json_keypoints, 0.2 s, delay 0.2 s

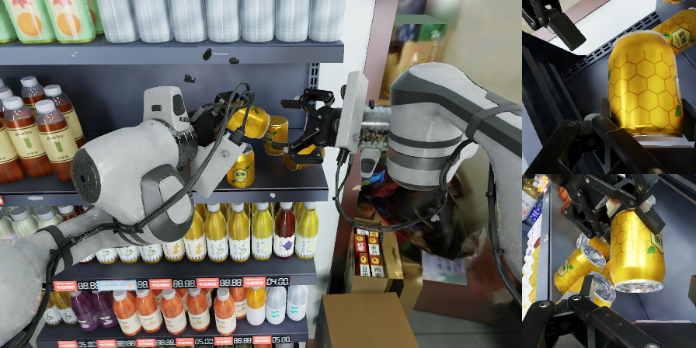R 501 87 171, 21 97 -14, 76 -7 64, 88. L 510 175 182, 93 -34 -13, 8 54 -84, 65. Camera -108 2 474, 81 16 -57, 19 -98 0
{"right": {"points": [475.8, -28.8, 187.7, 459.5, 91.5, 136.6, 542.3, 83.4, 206.2]}, "left": {"points": [398.5, 215.6, 197.3, 513.7, 198.2, 146.0, 507.0, 152.1, 217.1]}}

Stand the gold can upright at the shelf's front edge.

{"right": {"points": [475.8, -28.8, 187.6, 459.4, 91.5, 136.5, 542.5, 83.3, 206.3]}, "left": {"points": [396.2, 216.5, 198.3, 509.9, 188.4, 164.0, 506.3, 163.9, 201.5]}}
